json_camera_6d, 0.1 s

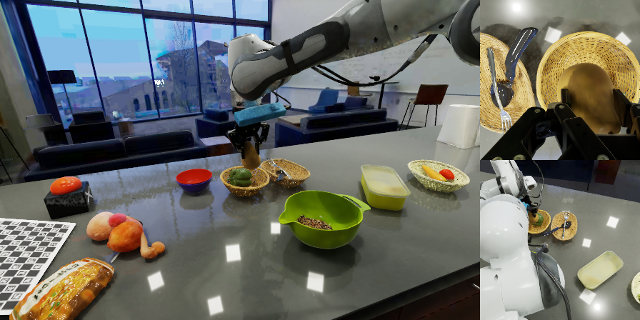R 34 -23 770, 10 85 52, -94 25 -23, 47. Camera 416, -4 -94 -35
{"arm": {"position": [0.034, -0.023, 0.770], "rotation": [0.328, 0.464, -0.823, -0.939, 0.254, -0.231], "gripper": 0.047}}

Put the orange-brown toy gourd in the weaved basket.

{"arm": {"position": [0.041, -0.024, 0.763], "rotation": [0.344, 0.445, -0.827, -0.933, 0.264, -0.246], "gripper": 0.007}}
